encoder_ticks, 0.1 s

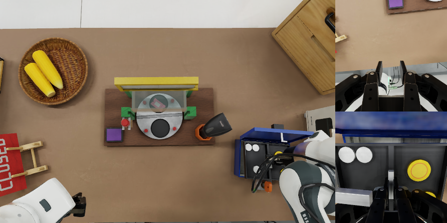R joints -44 -19 43 -142 23 116 -9, 404 -344 89, -14 15 -98, -9 -99 -14, 9. L joints 8 -39 -22 -130 -14 94 0, 342 264 303, 0 0 -100, -11 -99 0, 35. Camera 484 11 870, 13 1 -99, -1 -100 -1
1546,1834,2534,437,2307,3372,1942,9,2141,1604,1803,568,1886,3112,2047,35

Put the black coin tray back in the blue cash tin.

1546,1831,2537,430,2307,3380,1944,0,2141,1604,1803,568,1886,3112,2047,35
